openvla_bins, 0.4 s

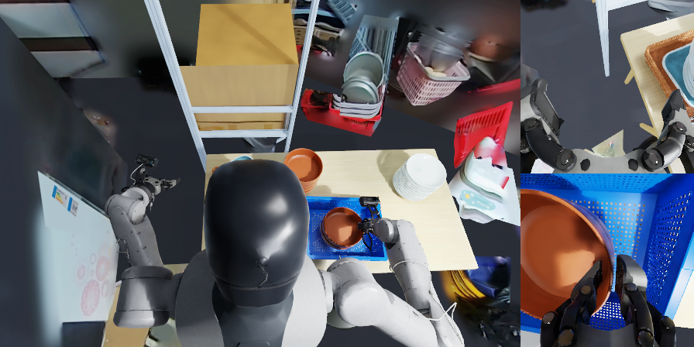R 432 219 1193, -13 9 99, 99 1 13, 16. L -378 4 1101, 19 -44 87, 97 24 -9, 121. Camera 1246, 2 -45 -89

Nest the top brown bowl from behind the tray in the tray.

116 89 97 129 128 129 77 128 128 128 128 128 128 255
